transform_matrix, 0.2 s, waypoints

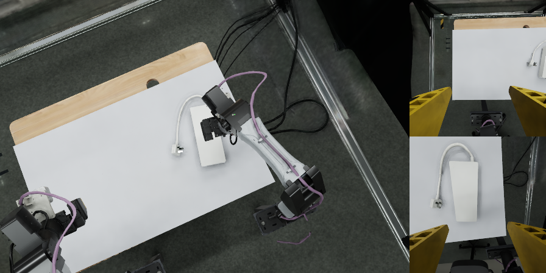R 327 -194 170, 12 3 -99, -17 -99 -5, 94. L 278 321 315, 47 -1 -88, 0 -100 1, 94. Camera 125 -34 1295, 18 -8 -98, -42 -91 0
right matrix: 0.979 -0.166 0.117 0.327 -0.170 -0.985 0.026 -0.194 0.111 -0.046 -0.993 0.170; gripper: 0.094
left matrix: 0.881 -0.001 0.473 0.278 0.006 -1.000 -0.013 0.321 0.473 0.014 -0.881 0.315; gripper: 0.094

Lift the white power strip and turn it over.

right matrix: 0.971 -0.239 0.003 0.342 -0.239 -0.969 0.068 -0.153 -0.013 -0.067 -0.998 0.128
